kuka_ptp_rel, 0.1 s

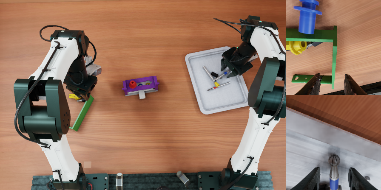R joints -10 135 104 -68 -8 44, 408 -301 16, -12 17 -98, -83 -56 0, 30. L joints -3 118 89 -82 -1 23, 299 240 78, -36 4 -93, -41 -91 11, 25. Camera 17 19 892, 33 1 -95, -2 -100 -2

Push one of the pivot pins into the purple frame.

R: GRIP(25.3)
L: GRIP(25.1)
